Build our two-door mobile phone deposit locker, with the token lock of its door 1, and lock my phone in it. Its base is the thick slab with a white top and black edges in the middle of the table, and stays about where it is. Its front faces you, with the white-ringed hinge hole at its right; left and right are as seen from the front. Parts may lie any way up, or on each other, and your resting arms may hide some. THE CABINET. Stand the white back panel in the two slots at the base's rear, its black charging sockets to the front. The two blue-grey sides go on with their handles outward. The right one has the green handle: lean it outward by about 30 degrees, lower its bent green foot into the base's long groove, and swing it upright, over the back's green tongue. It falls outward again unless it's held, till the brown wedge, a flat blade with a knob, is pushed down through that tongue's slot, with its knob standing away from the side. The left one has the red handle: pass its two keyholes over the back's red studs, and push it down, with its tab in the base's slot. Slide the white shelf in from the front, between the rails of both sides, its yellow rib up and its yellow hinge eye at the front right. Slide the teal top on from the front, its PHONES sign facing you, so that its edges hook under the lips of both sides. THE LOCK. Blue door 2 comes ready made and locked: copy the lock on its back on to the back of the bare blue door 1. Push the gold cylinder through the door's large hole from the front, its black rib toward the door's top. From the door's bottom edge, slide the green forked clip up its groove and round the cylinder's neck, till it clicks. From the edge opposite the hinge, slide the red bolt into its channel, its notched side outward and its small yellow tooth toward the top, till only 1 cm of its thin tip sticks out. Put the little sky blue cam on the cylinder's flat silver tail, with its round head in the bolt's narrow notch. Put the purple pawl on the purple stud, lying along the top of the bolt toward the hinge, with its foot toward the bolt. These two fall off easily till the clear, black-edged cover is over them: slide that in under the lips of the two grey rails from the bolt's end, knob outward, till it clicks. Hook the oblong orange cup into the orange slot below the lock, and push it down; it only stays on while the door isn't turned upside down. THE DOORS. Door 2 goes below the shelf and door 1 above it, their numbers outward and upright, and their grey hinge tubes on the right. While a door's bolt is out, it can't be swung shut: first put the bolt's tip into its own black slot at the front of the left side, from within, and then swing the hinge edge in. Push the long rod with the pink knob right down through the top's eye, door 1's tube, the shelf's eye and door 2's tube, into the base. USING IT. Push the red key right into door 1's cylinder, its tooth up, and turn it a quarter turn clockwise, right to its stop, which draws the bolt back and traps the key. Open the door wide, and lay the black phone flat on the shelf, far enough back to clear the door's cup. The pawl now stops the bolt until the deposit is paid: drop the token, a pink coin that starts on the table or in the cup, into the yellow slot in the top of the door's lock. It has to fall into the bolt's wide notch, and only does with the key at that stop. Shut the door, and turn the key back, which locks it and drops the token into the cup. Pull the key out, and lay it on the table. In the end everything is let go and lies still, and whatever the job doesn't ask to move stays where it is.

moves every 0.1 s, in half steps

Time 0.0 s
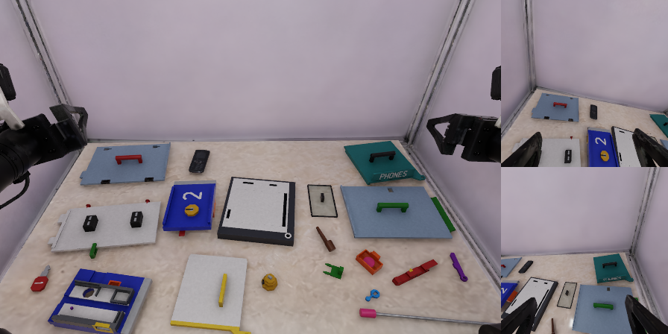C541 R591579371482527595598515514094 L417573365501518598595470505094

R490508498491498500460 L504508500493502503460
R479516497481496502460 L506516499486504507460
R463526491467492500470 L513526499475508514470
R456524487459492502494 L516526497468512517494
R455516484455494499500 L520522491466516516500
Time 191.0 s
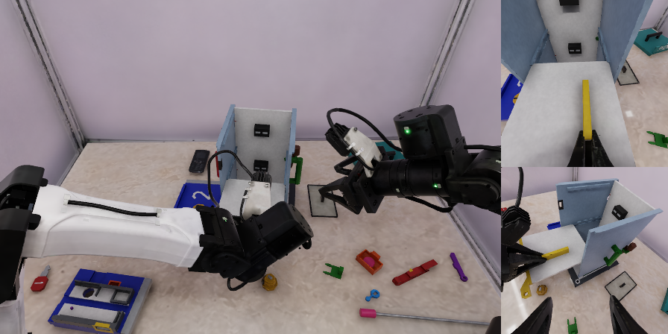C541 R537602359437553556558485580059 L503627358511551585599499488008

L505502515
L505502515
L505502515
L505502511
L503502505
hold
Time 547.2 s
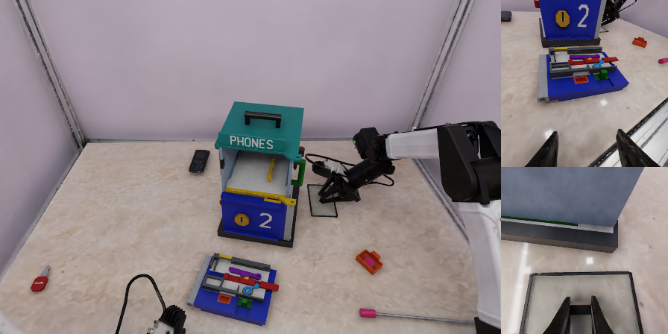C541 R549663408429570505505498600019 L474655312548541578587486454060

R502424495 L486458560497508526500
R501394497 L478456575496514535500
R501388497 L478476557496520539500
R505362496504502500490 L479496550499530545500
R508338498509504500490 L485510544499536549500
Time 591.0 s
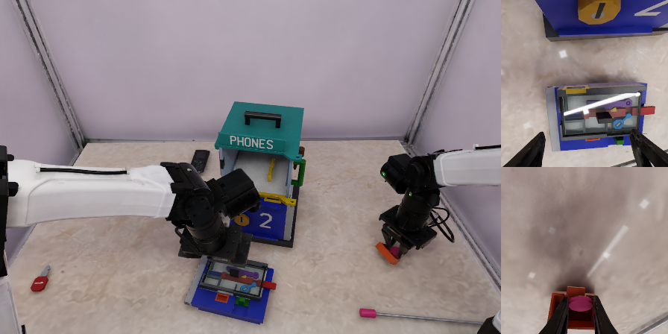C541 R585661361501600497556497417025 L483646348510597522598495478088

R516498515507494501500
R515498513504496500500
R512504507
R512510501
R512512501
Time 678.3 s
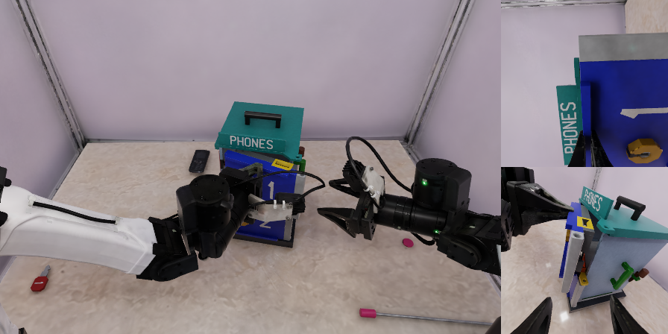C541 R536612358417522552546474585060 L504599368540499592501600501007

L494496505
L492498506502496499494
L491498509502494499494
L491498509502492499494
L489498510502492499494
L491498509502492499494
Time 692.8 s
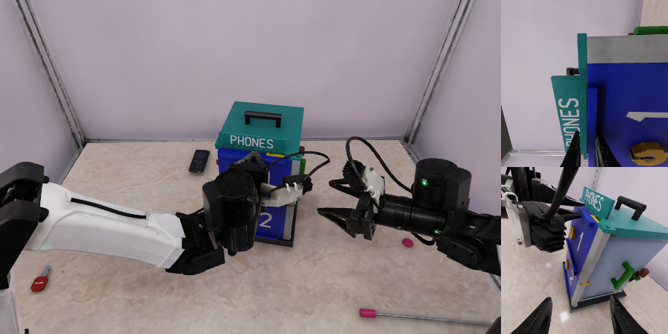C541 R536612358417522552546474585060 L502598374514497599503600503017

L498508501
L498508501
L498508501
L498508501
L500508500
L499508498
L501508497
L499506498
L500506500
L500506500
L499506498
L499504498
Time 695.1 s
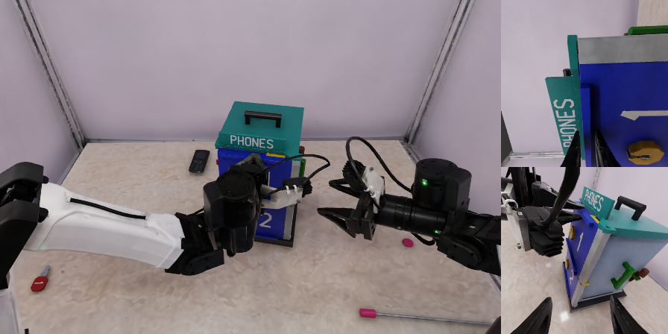C541 R536612358417522552546474585060 L502599373515498599500600502016

L493500461
L495510447497500504500
L505516440497502504500
L517538461495504509500
L525562486492506515500
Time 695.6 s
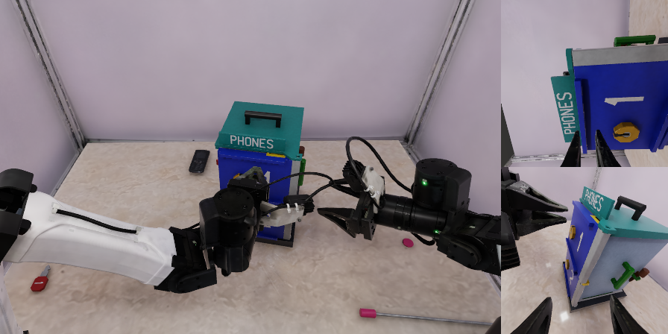C541 R536612358417522552546474585060 L503601365520500598498600501016

L531580505489510519500
L542598509486512522500
L551610509486516526500
L553606508485516525500
L544584510487514519500
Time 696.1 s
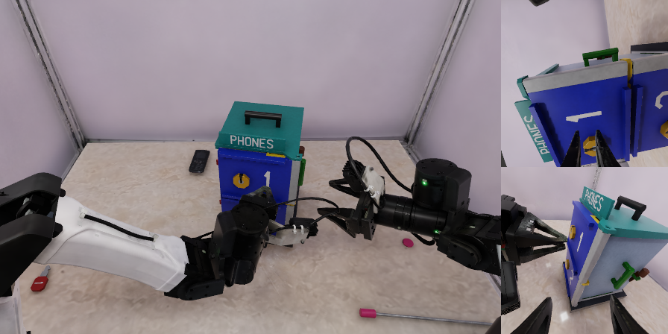C541 R536612358417522552546474585060 L508615365526509596485599495016

L539560517491512513484
L535542523493508508484
L530532526495506504493
L524528528
L520524528
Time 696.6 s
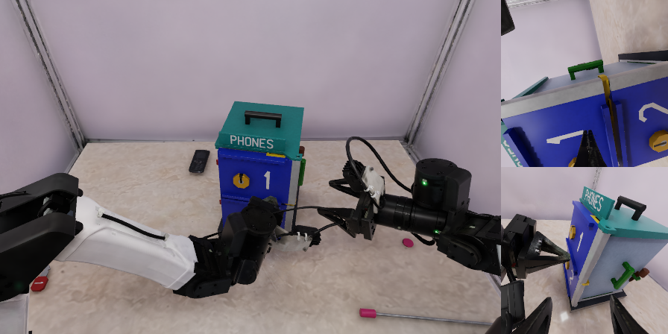C541 R536612358417522552546474585060 L512620367531514594481598492000

L518518529
L518514529
L517514527
L516516525
L515518526
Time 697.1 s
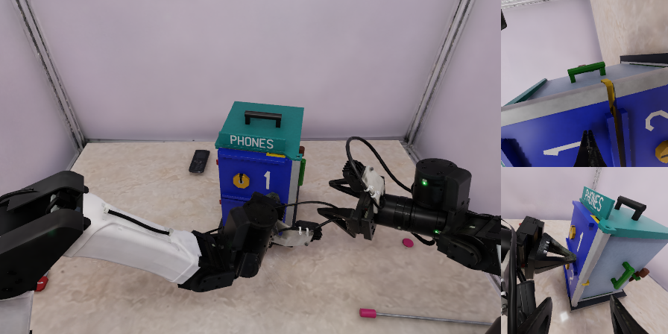C541 R536612358417522552546474585060 L513620370531514594482598492000

L513518523
L511516519
L511516515
L511516515
L511516515
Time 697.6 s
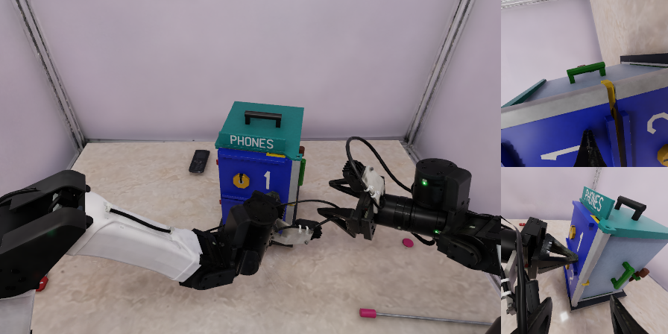C541 R536612358417522552546474585060 L513620371531514594482598492000

L511516515
L508516512
L503512507
L500506504
L498502505
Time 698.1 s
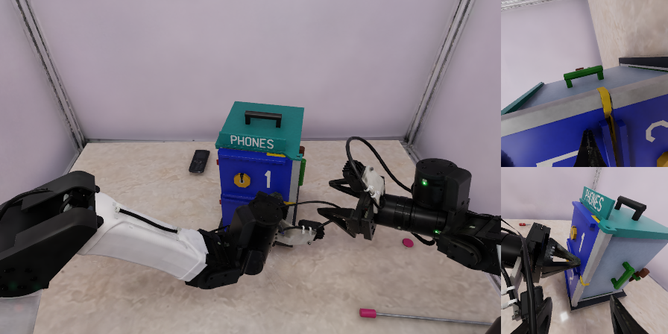C541 R536612358417522552546474585060 L515622372531514594480598492000

L498502505
L497502504
L497502504
L497502504
L497502504
L497502504
L497502504
L497502504
L497502504
hold
L497502479
L494502459
L492524451497498508500
L492546446498496514500
L494572454497494521500
L499586461497494526500
L500578467496496524500
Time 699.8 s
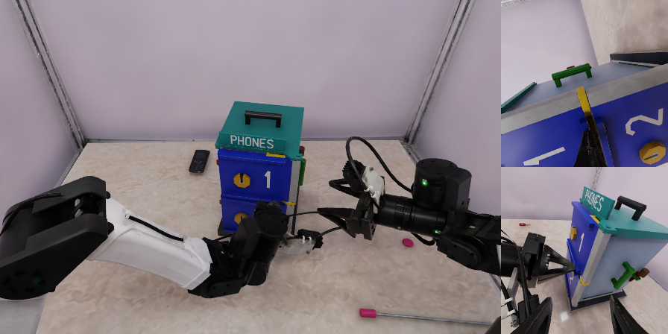C541 R536612358417522552546474585060 L514630370526517595473596490000

L498584477495496527500
L498558481499496521500
L501536484502496514500
L506520484502496510500
L508506489504498505500
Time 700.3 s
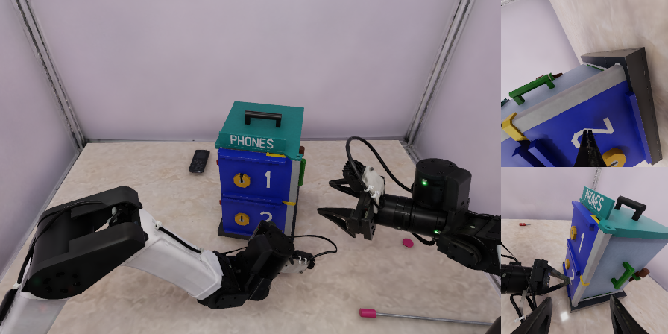C541 R536612358417522552546474585060 L513644370521524595460591486000

L513494494505498502500
L512490497
L510488498
L507486501
L509482500
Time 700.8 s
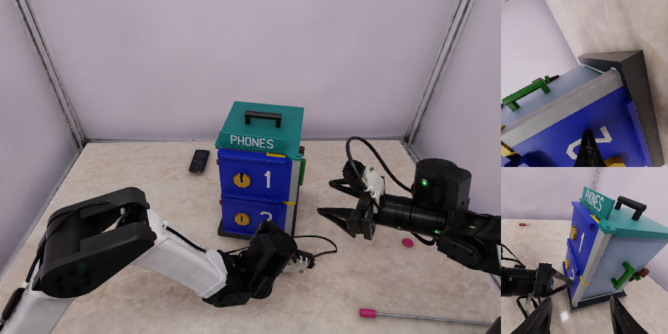C541 R536612358417522552546474585060 L513646372520524595457589486000

L512480497
L511480499
L511480504
L511480504502500495500
L510480502502500495500
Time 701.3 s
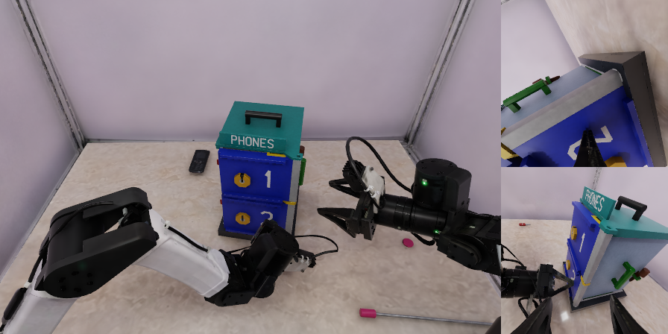C541 R536612358417522552546474585060 L514646372519524595457589486000

L509480500502500495500
L509480500504502494500
L506480499503502492500
L506480499503502492500
L506480499503500492500
L506480499503500492500
L506482499503500492500
L506482499503500492500
L506482499503500492500
L506482499503500492500
L506482499503500492500
L506484499504500494500
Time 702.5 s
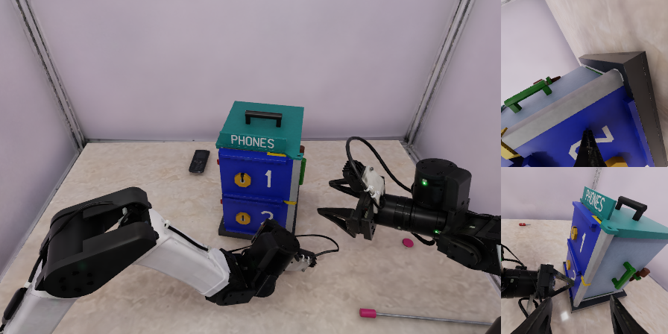C541 R536612358417522552546474585060 L514645372519524595457589486000

L504486500
L503488501
L502490499
L502492499
L500494500
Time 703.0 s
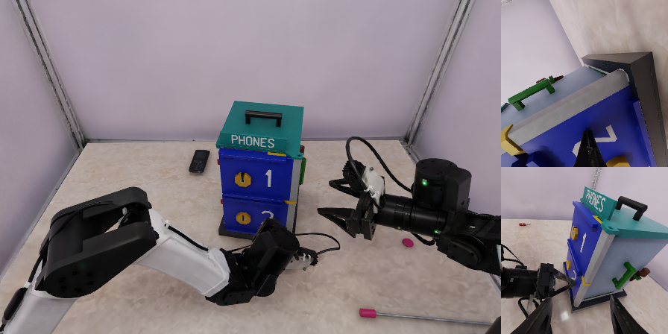C541 R536612358417522552546474585060 L515644373520523595459590487000

L500494500
L500496500
L500496500
L500496500
L500496500
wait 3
R500516496495500494476 L495498476
R501532493491500486476 L491498453499500498500
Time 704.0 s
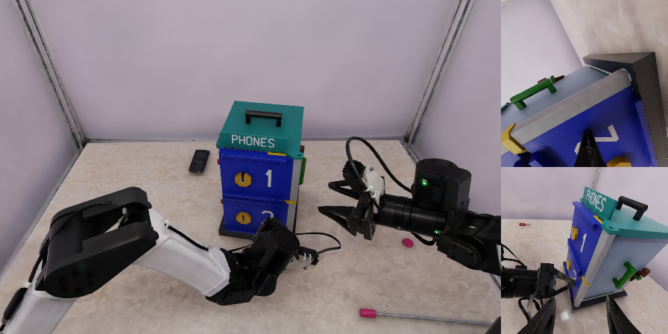C541 R536613358417523552546474585044 L515643373520522596460591488000

R506560484483498473485 L471488443494498492500
R511580477479496464500 L448488436487498486500
R516590468474494455500 L428492441477498480500
R520590462473492453500 L416498453471496476500
R526584457474490450500 L424506461465498472500
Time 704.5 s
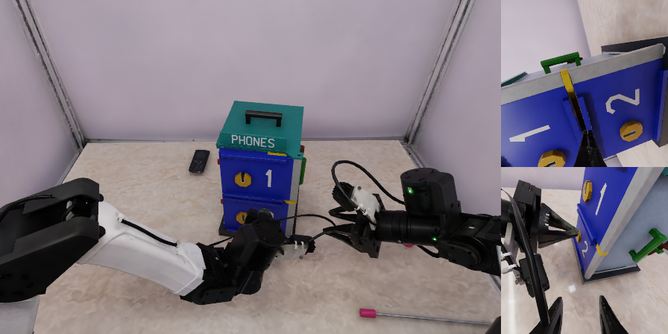C541 R539627353424547546540478589037 L507628367521519596481597485000

R529578453474490450500 L437514464462502471500
R536572450476488449500 L454520464460506470540
R542570443474486448500 L463526469457508474540
R549564439474484448500 L472526469457510474540
R554560435474484448500 L479526470455512475522
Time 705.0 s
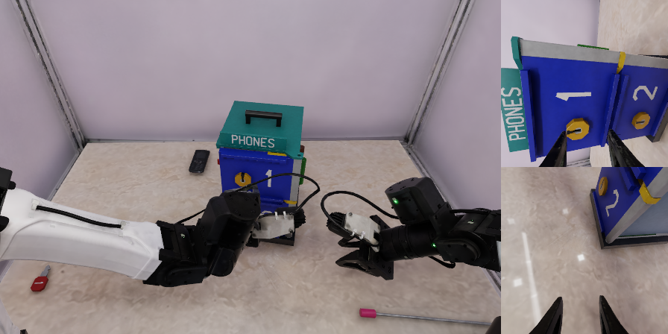C541 R546641344439572532529483594037 L501613364529523593513595472047

R558552431474482450500 L486522471457514474517
R561548427474480450500 L494518472456516472508
R567538427473478451500 L502508475455516470500
R569530426473478451500 L509498476454518468500
R563530431474478455500 L511492477454520468500
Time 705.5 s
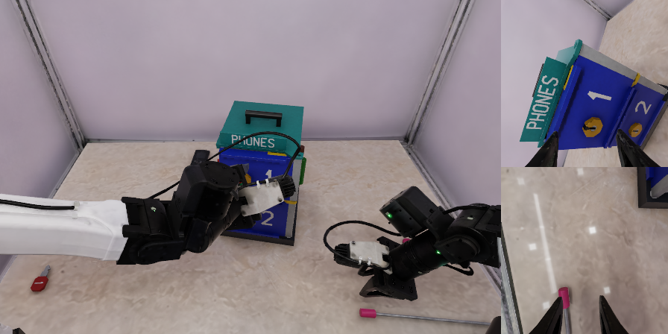C541 R557649332459590515516491598037 L500602363541527587537582457060

R554534437477480460500 L512496474454520468500
R532542456483484473500 L512504474452520469500
R514546474490490483500 L515508475451522470500
R506536484493492490500 L516514477447524472500
R505528487494494492500 L514518478446524474500
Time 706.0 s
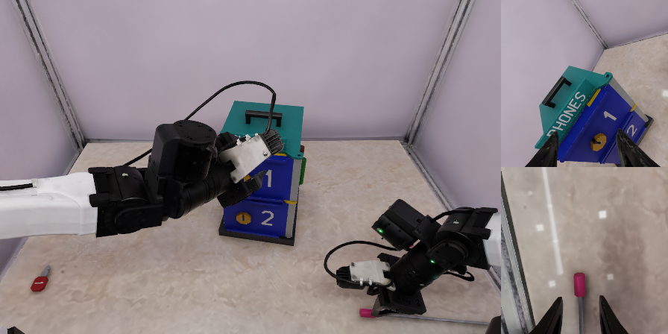C541 R560655327470595505509497600037 L500589364556527579554560441060

R505512491496496495500 L513534476454520486500
R504508494 L512540474452520487500
R505506491 L512548474453520489500
R507506490496496495500 L510550478455518493500
R507506490496496495500 L507546481453518489500
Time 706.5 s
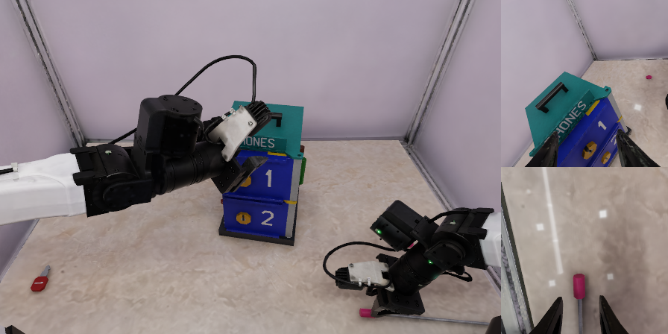C541 R560656327471595505508497600037 L500584365565529570559540429060

R505506491 L507546481448520489500
R505504491 L507550481454518491500
R504502494 L505556482449518491500
R505500496 L504564480445518491500
L504568480446518494500
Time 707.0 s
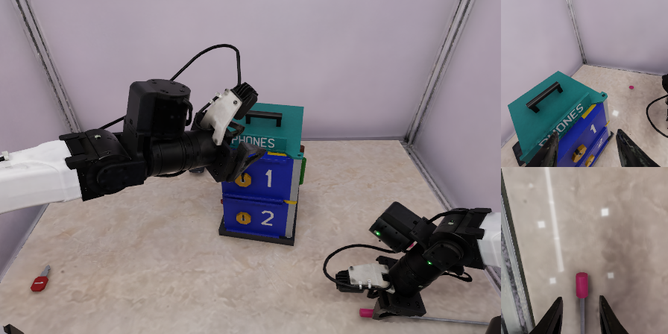C541 R561657326472596503506499600037 L499583367572531562559518421060

L503566483450516497500
L509568476459516502500
L512568474466514507500
L512570474472512511500
L510568478475510514500
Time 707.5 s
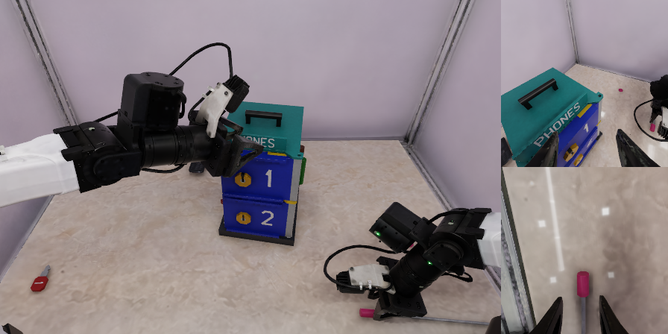C541 R561657325473596503506499600037 L499583367576533556558506419060

L509568481477510513500
L509568481480510514500
L508564483482508513500
L506558489485506511500
L504550494487502510500
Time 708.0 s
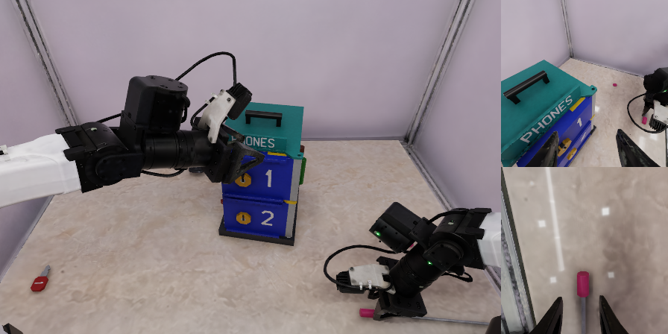C541 R561657325473596503506499600037 L499587365577538551555502416060

L503538496493502508500
L501526497496500506500
L499514498
hold
hold
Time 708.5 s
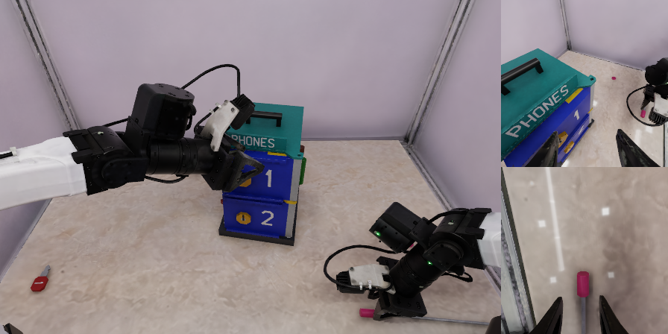C541 R561657325473596503506499600037 L499592364576543549554500416060

L501496502
L501494502
L499494503
L500494504
L499494503
L499494503
L499494503
L499494503
L501494502
R495512503503502501500 L501496502
R493520503503504501500 L501496502
R494524505 L500496500
R498532501 L500496500
R503536496497504495500
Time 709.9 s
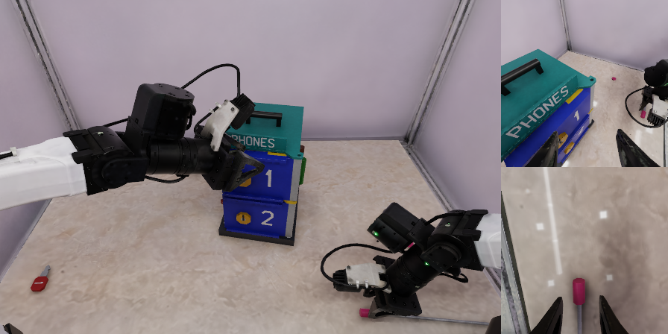C541 R559658327470595505506497600037 L499591364576542549554501416060

R502536495497504495500
R502534495497504495500
R503534496498504496500
R503534496498506496500
R505530496498506496500
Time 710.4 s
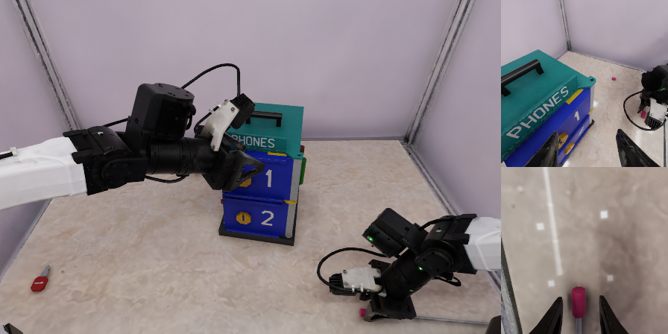C541 R558661327470595504506498600037 L499591364576542549554501416060

R506524495498504496500
R507520497498504496500
R509518496497504495500
R510518493497504495500
R512518492497504495500
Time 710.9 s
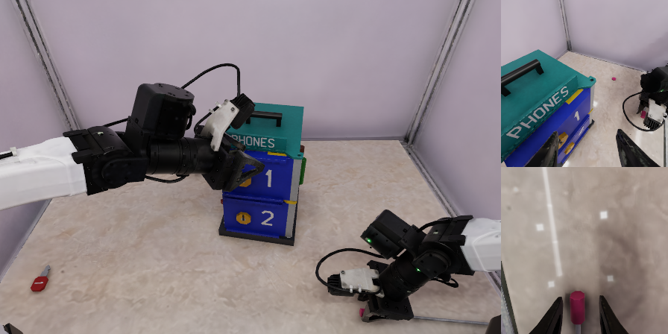C541 R558663327470595504507498600037 L499591364576542549554501416060

R512514492497504495500
R507510497
R504504500
R503502501
hold
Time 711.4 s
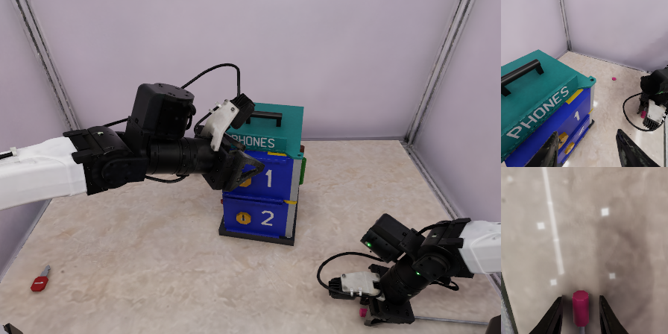C541 R559664326472596504509499600037 L499591364576542549554501416060

hold
R501500502502498499463
R500500500500498500463
R500500500500498500479
R500500500500498500485
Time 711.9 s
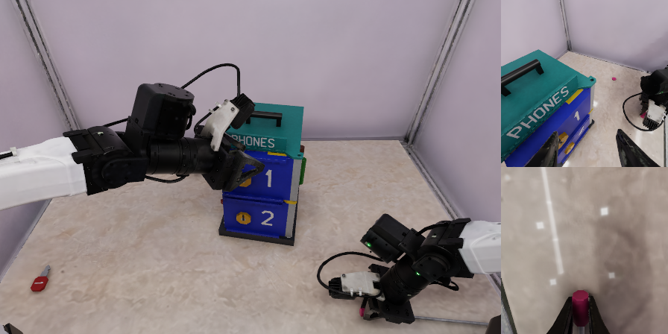C541 R559664326472596504509498600015 L499591364576542549554501416060

R500500500500498500485
R500500500500498500485
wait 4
R500474500
R500448500
R500416500
R492388506
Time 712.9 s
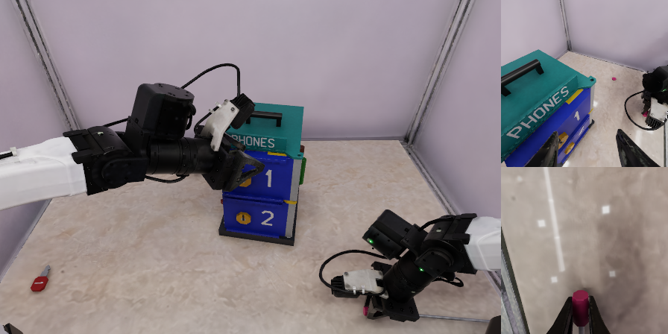C541 R559659326473596503508499600015 L499591364576542549554501416060

R479376521509500509490
R473378528510500513490
R463382544517502518490
R452378558523502525490
R444368568529502528490
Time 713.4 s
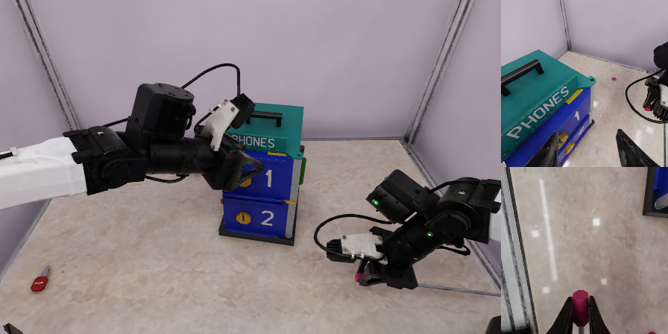C541 R552639333464592512508490599015 L499591364576542549554501416060

R443360575532504531490
R447356576532508531490
R452356576532510531490
R456354576532514531490
R459348577533516533490
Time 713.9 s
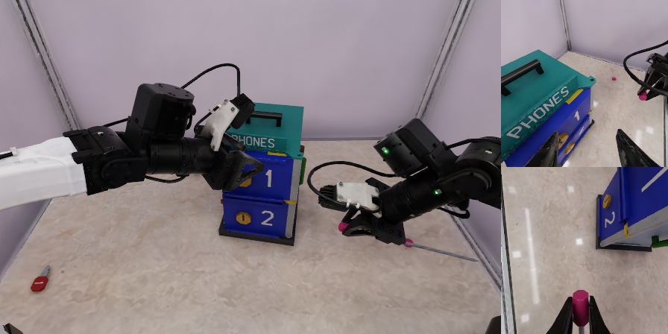C541 R543616345449581529514475596015 L499591364576542549554501416060

R463340577532520536490
R467334575533524538490
R470328572532528540490
R472326568531530543490
R481366553523526535490
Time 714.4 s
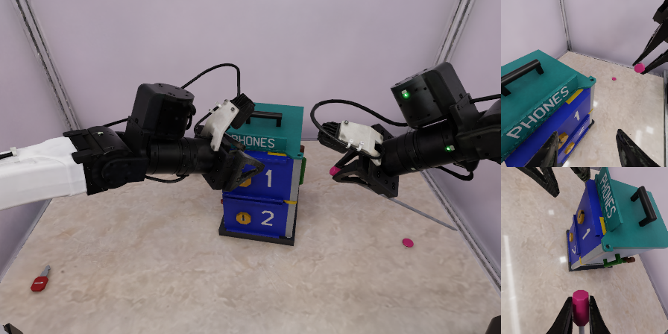C541 R537592356440565546528463589015 L499591364576542549554501416060

R482364551522526538490
R484356550521528541490
R482330555526532550490
R485354544523526544490
R488352541524528546490
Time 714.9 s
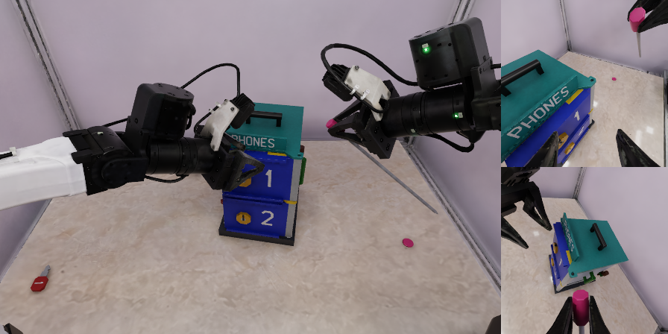C541 R535574363437550560546462580015 L499591364576542549554501416060

R487354537521526550490
R481332540525528557490
R488356530521522550490
R490352527522522552490
R490350525522522556490
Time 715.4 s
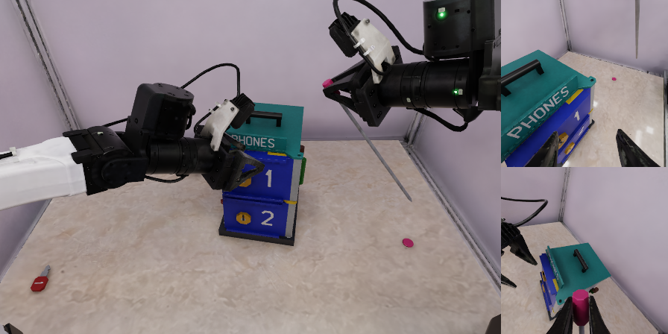C541 R531558368437534570561466572015 L499591364576542549554501416060

R486336526525522563490
R485324525528522569490
R496354515522518556490
R499350512524516560490
R501348506524514561490
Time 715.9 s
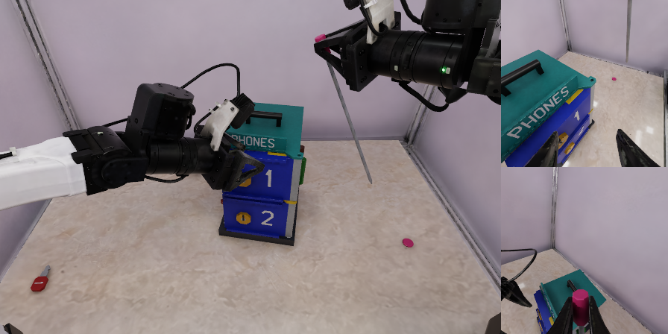C541 R526543372438513577574476563015 L499591364576542549554501416060

R495338504528512569490
R496330500529512572490
R502350495529510571490
R509370491527508567490
R519402489521506554490
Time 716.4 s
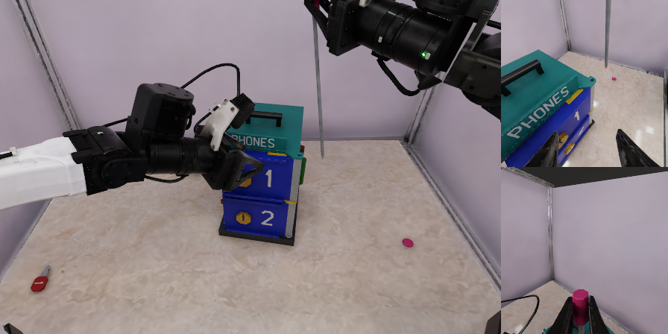C541 R522527374441487580581490558015 L499591364576542549554501416060

R522436490515506542490
R520464491509504529490
R521470488508502523490
R525466484508502523490
R528460480508502523490
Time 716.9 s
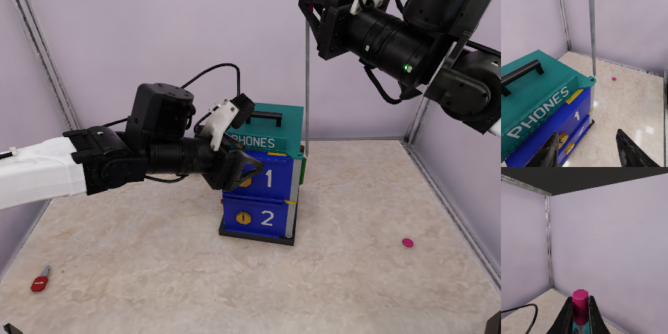C541 R520529375443483580582493557015 L499591364576542549554501416060

R532452478508502523490
R532446478508500523490
R532444478508500523490
R530448479508500521490
R528450480508500521490
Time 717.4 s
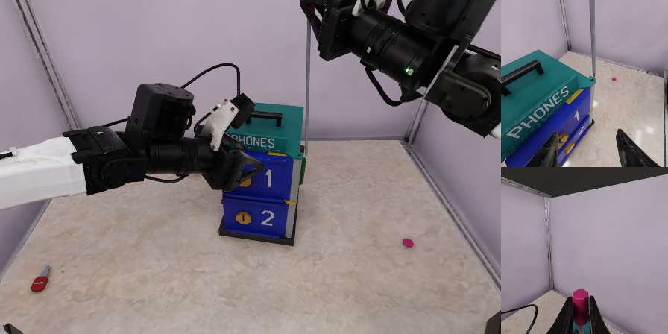C541 R521529375444481580582494556015 L499591364576542549554501416060

R526452481508500521490
R525456482508500518490
R518466487506500513490
R508484494503502505490
hold
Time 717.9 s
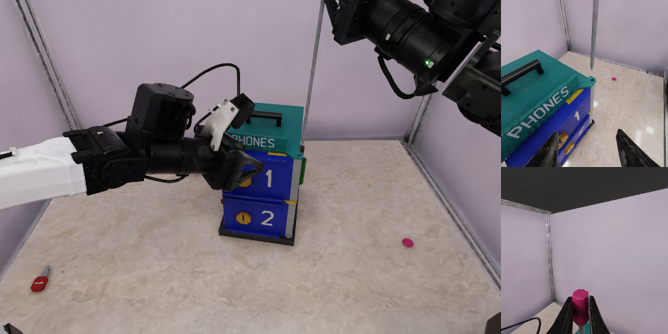C541 R525522372446472579583500556015 L499591364576542549554501416060

R492510506
R492510506
R492510506
R492510506
R492510506
R494508505
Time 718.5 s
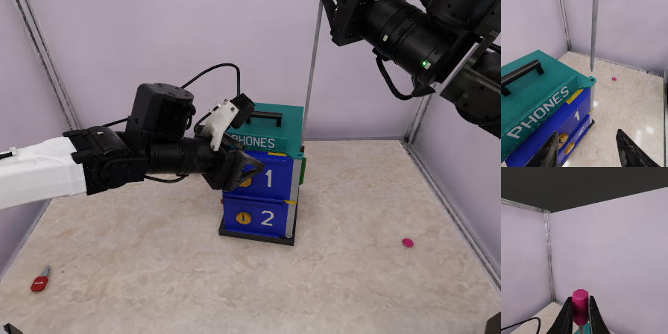C541 R524523372446473580583500556015 L499591364576542549554501416060

R495506503
hold
R503494496
R503492496
R503492496
R503492496
R504492498
R504492498
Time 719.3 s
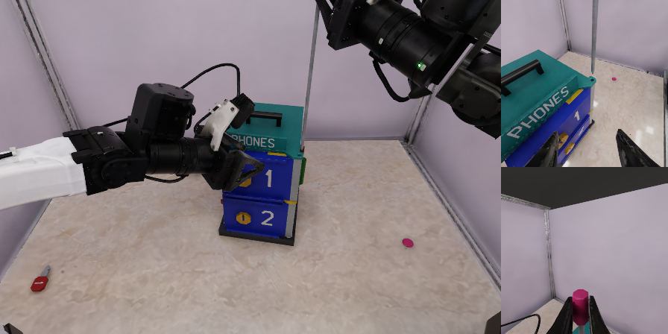C541 R523524373446475580583499556015 L499591364576542549554501416060

R504492498
R504494498
R502496499
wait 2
R500504500
R499510498
R497516499
R496522497
